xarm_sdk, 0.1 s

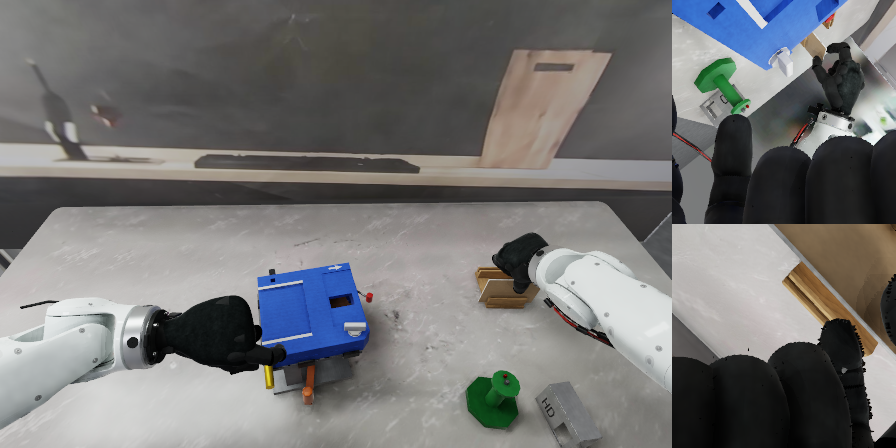R 563 -389 84, 0 0 -100, -100 2 0, 22, tips 4 -133 183, 13 -157 185, 2 -129 114, 45 -151 89, 21 -128 75. L 343 97 180, 4 -49 -87, 25 -84 49, 30, tips -25 141 205, -24 170 193, -16 130 115, -2 131 104, 11 127 98. Camera 86 -10 711, 72 0 -70, 1 -100 1
right.set_servo_cartesian([563.4, -389.2, 84.3, -179.8, 0.0, -91.1])
right.set_gripper_position(187)
right.move_thumb(3.7, -132.6, 183.0)
right.move_index(13.0, -157.0, 185.5)
right.move_middle(2.0, -129.4, 113.8)
right.move_ring(44.7, -150.8, 88.9)
right.move_little(21.0, -127.5, 74.9)
left.set_servo_cartesian([342.8, 96.6, 180.2, 150.9, 4.9, 13.6])
left.set_gripper_position(262)
left.move_thumb(-25.2, 140.8, 205.0)
left.move_index(-24.0, 170.4, 193.1)
left.move_middle(-16.1, 130.4, 115.4)
left.move_ring(-2.1, 131.3, 104.1)
left.move_little(11.5, 127.2, 97.5)

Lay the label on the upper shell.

right.set_servo_cartesian([562.5, -385.0, 77.2, -180.0, 0.0, -91.1])
right.set_gripper_position(14)
right.move_thumb(9.3, -138.6, 179.0)
right.move_index(14.9, -148.2, 178.1)
right.move_middle(2.0, -129.4, 113.9)
left.set_servo_cartesian([342.8, 96.6, 180.3, 150.9, 4.9, 13.7])
left.set_gripper_position(284)
left.move_thumb(-25.0, 140.8, 204.9)
left.move_index(-23.5, 169.8, 192.8)
left.move_little(11.4, 127.2, 97.4)
